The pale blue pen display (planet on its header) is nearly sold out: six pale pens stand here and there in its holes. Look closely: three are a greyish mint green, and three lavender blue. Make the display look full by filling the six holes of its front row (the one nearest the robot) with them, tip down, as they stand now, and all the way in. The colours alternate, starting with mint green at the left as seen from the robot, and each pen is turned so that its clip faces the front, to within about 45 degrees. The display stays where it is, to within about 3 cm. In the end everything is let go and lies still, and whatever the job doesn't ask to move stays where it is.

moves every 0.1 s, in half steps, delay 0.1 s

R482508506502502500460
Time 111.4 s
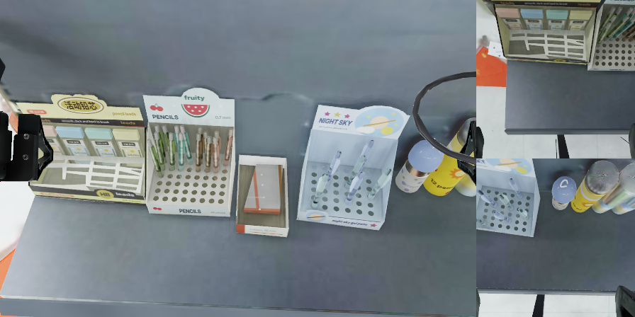C556 R577600317502588547600497502098 L433598318502588547600498500098

R463516514504506502460
R446530519504510502460
R439538518506514501461
R449534513506518501473
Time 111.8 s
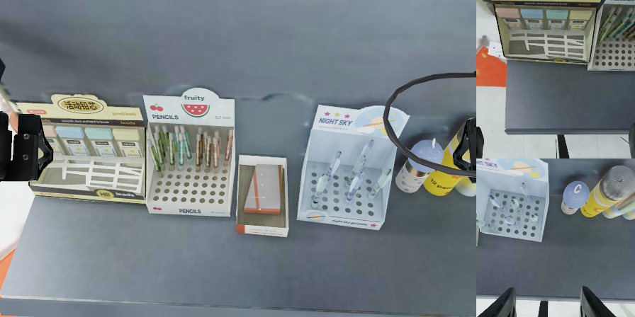C556 R572603320501588548600497504047 L433598318502588547600498500098

R453538511504520502491
R453540515506522501500
R453542515506520501500
R455546514506522501500
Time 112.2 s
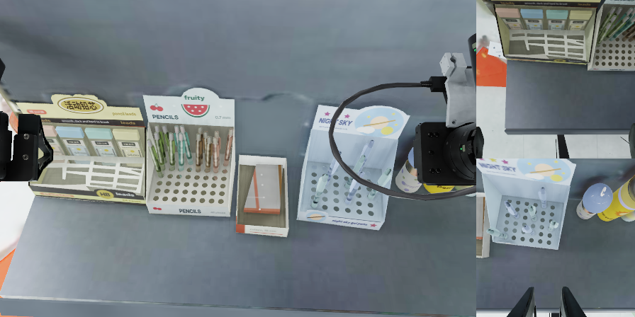C556 R560611324502586550600498499020 L433598318502588547600498500098

R453548517508522501500
R455550514506520499500
R475536509504518500500
R481534510502516498500
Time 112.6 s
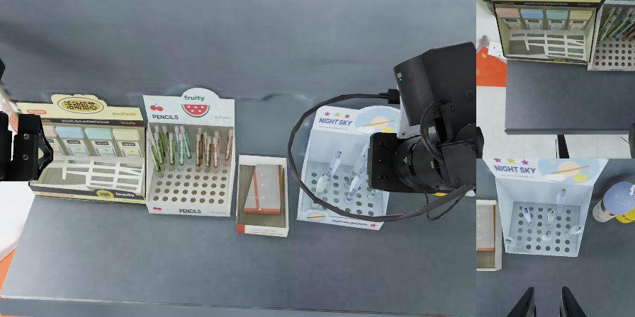C556 R551619326504585553600499494020 L433598318502588547600498500098

R481530512504514500500
R479532512502510498500
R483532508502510498500
R487524507502508498500
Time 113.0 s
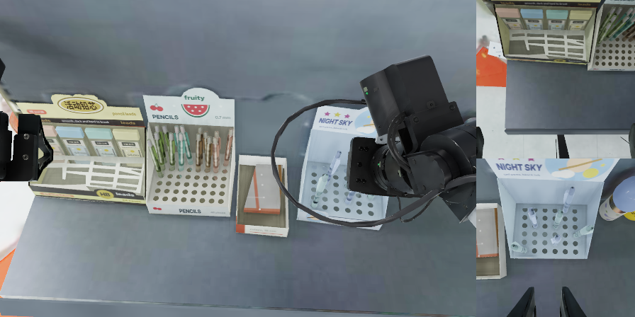C556 R547623328506584554599499490020 L433598318502588547600498500098

R488520505502508498500
R490518505502508498500
R488520505502506498500
R490520505502506498500
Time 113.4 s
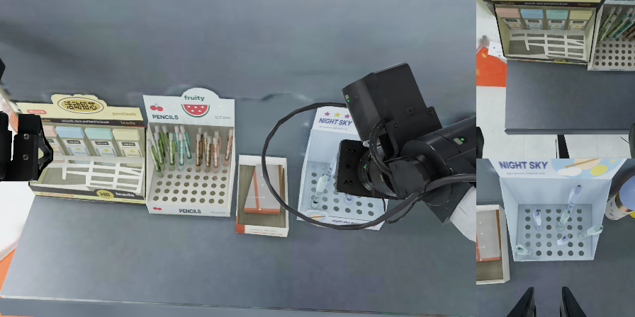C556 R544626329508584554599499487020 L433598318502588547600498500098

R490518505
R494514503
R498510500
R500508500
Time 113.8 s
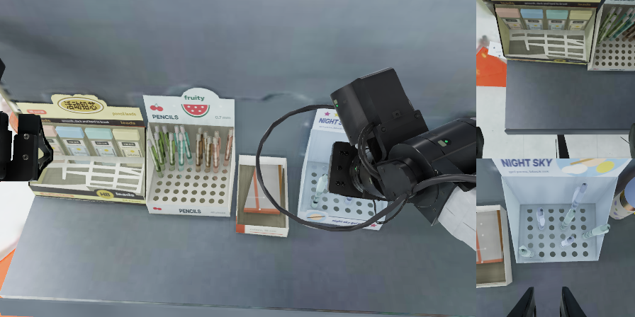C556 R543628330509584554599499486020 L433598318502588547600498500098

R500506500
R498506500
R498506500
R500504500
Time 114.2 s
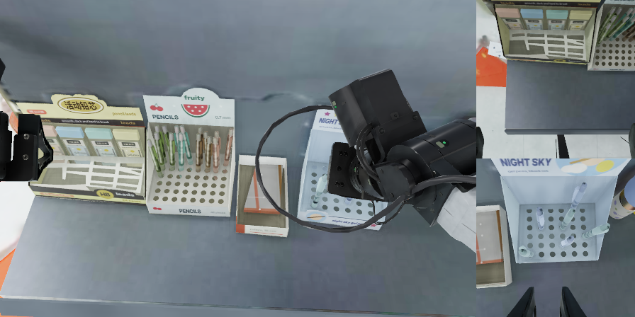C556 R543628330509584554599499485020 L433598318502588547600498500098

hold
hold
hold
hold
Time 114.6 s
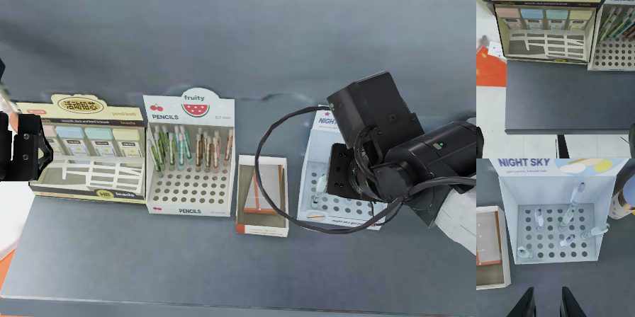C556 R543628330510583554599498484020 L433598318502588547600498500098

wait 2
R512508521504498500500
R524512544508496499500
R538522557508492497500
R544528562506488497500
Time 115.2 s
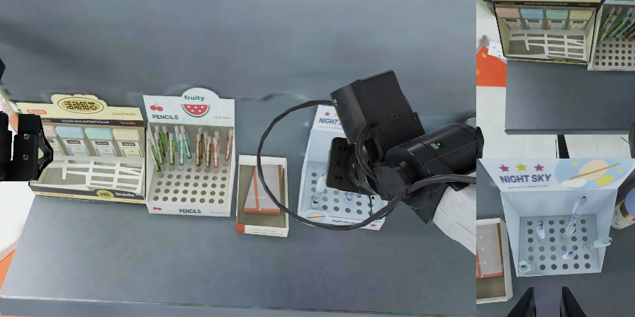C556 R544629335510580559599500483020 L433598318502588547600498500098

R538528555504486498500
R536528555504482498500
R531526553504482498500
R529524549504482498500
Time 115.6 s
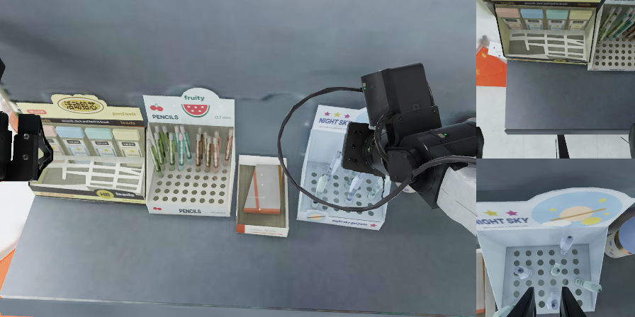C556 R552633347509576564599501485020 L433598318502588547600498500098

R517520532500484498500
R515516527502484500500
R513510527504486500500
R514512525504486500500
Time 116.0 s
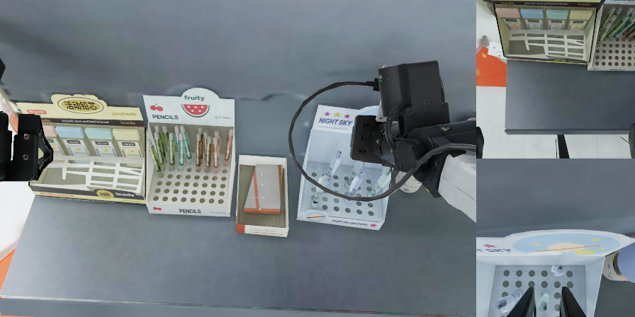C556 R556636353507574567599501489020 L433598318502588547600498500098

R512512519502488500500
R510512515502488500500
R505508510502490500500
R503512506498492500500
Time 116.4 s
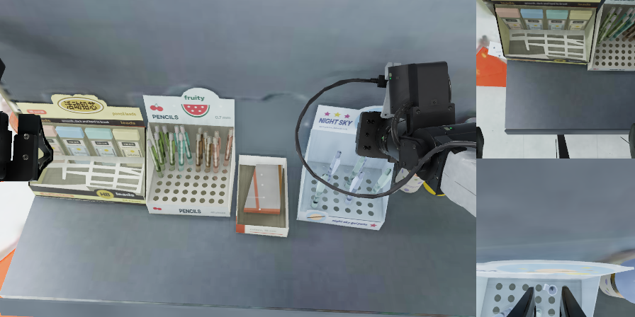C556 R558637357506571570600500491020 L433598318502588547600498500098

R500516502496492500500
R502518504494494501500
R502518504494494501500
R502512504496494500500
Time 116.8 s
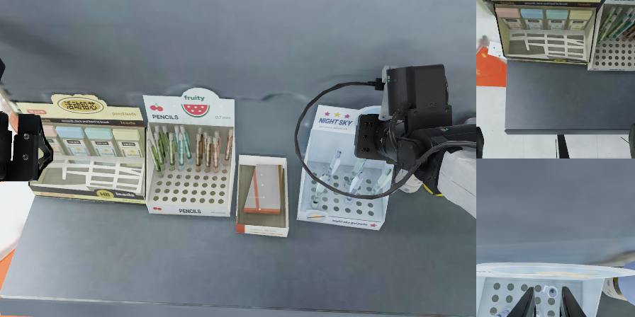C556 R558639357505572569600500492020 L433598318502588547600498500098

R502504502498494500500
hold
R502498502
R502498502
R502498502
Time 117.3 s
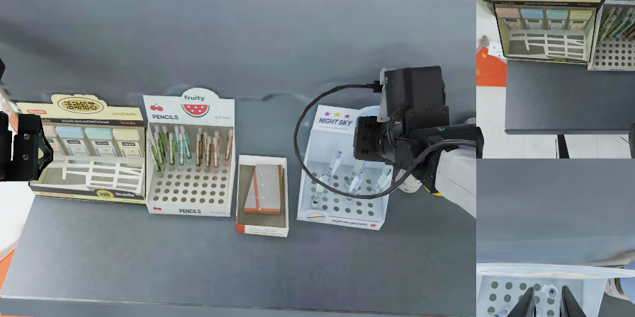C556 R558641357505573568600499493020 L433598318502588547600498500098

hold
hold
hold
hold
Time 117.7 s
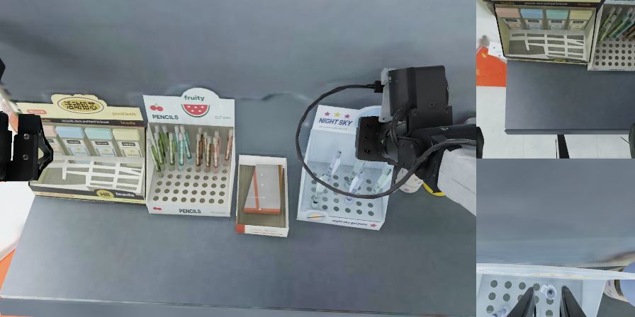C556 R558641357504574568600500495020 L433598318502588547600498500098

hold
hold
hold
R502496502
R502496502
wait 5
R500496502
R500496502
R498496502
R498496502
hold
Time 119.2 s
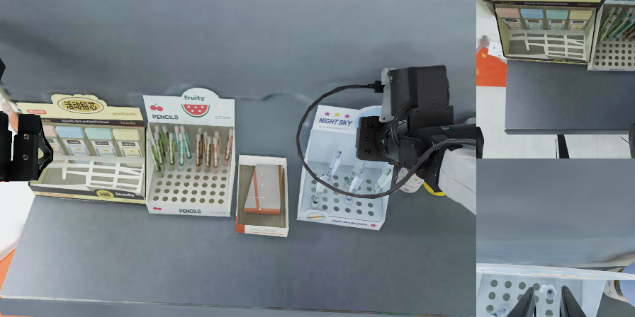C556 R558641357504574567600500495020 L433598318502588547600498500098

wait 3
R500510498498500500500
R502516498494500501500
R504522496492500499500
R504524498492502499500
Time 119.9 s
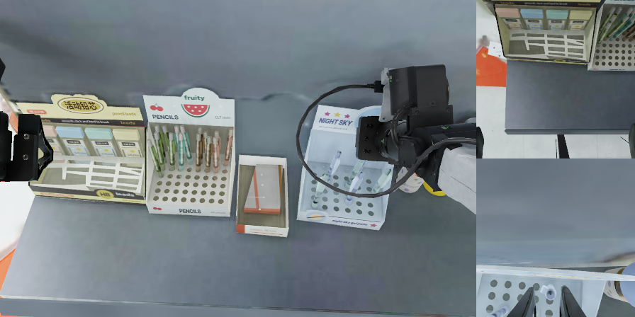C556 R558641358504574567600500495020 L433598318502588547600498500098

R504516500
R504514502
R502516504
R502516504498500500500
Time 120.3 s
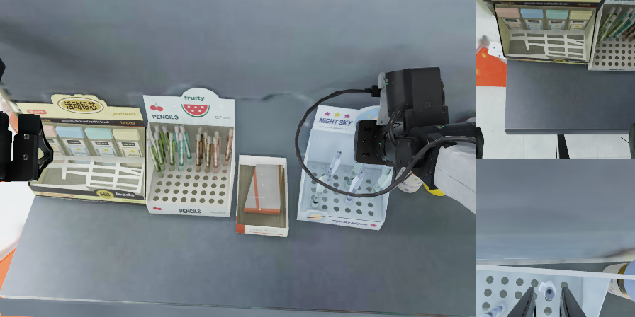C556 R558644357504576564600499495020 L433598318502588547600498500098

R502514502
R502508502
R502504502
R504504502
